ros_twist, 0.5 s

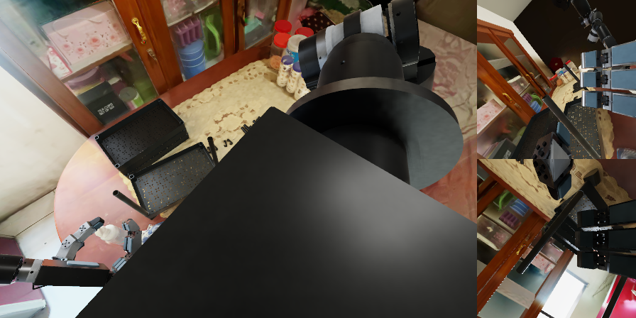R 225 -270 154, 89 -46 0, -46 -89 -2, 37, tips -111 -65 131, -107 -109 131, -81 -126 130, -58 -144 123. L 360 55 271, 54 -84 0, -84 -54 0, 49, tips -111 63 133, -114 119 133, -89 138 133, -65 156 125. Base. Head -52 62. Camera 19 -49 875, 29 -37 -89, -79 -62 0

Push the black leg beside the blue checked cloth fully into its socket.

right_twist: {linear: {x: 0.000, y: 0.000, z: 0.000}, angular: {x: 0.00, y: 0.00, z: 0.00}}
right_gripper: {position: 0.036}
right_thumb: {thumb_x: 0.000, thumb_y: 0.000, thumb_z: 0.000}
right_index: {index_x: 0.000, index_y: 0.000, index_z: 0.000}
right_middle: {middle_x: 0.000, middle_y: 0.000, middle_z: 0.000}
right_ring: {ring_x: 0.000, ring_y: 0.000, ring_z: 0.000}
left_twist: {linear: {x: -0.004, y: 0.009, z: 0.003}, angular: {x: 0.00, y: 0.00, z: 0.00}}
left_gripper: {position: 0.048}
left_thumb: {thumb_x: 0.000, thumb_y: 0.000, thumb_z: 0.000}
left_index: {index_x: 0.000, index_y: 0.000, index_z: 0.000}
left_middle: {middle_x: 0.000, middle_y: 0.000, middle_z: 0.000}
left_ring: {ring_x: 0.000, ring_y: 0.000, ring_z: 0.000}
cmd_vel: {linear: {x: 0.000, y: 0.000}, angular: {z: 0.000}}
head: {pan: 0.00, tilt: 0.00}
